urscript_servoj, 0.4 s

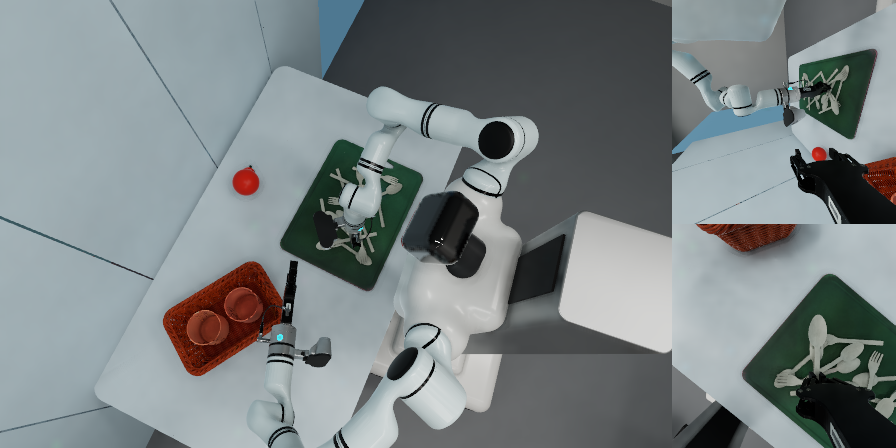R joints 64 100 -161 -87 -119 -65 -130, 222 -80 54, -2 3 -100, 60 -80 -4, 9. L joints -24 -62 159 81 -20 51 70, 312 110 259, 32 -90 -29, 7 33 -94, 62. Camera 138 242 1312, 11 -26 -96, -92 -39 0
servoj([1.1164, 1.7536, -2.8170, -1.5271, -2.0751, -1.1266, -2.2667]) # right
rq_move(220) # right
servoj([-0.4207, -1.0862, 2.7693, 1.4111, -0.3440, 0.8852, 1.2173]) # left
rq_move(0) # left

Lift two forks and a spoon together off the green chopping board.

servoj([1.0727, 1.7179, -2.8306, -1.5842, -2.1129, -1.1133, -2.4028]) # right
rq_move(255) # right
